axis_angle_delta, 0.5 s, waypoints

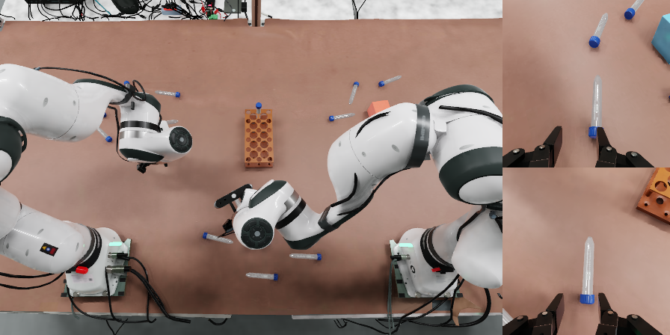R 109 60 60, 33 13 -94, 49 -87 5, 42. L 312 406 54, 19 56 -80, 90 -42 -8, 42. Camera -91 18 1045, 35 1 -94, 0 -100 -1

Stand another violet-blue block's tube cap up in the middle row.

right position: 0.2 -1.2 0.5; rotation: 0.65 0.09 -0.75 4.9; gripper: 4.2
left position: 2.0 0.0 0.6; rotation: 0.43 -0.88 -0.23 7.7; gripper: 4.2
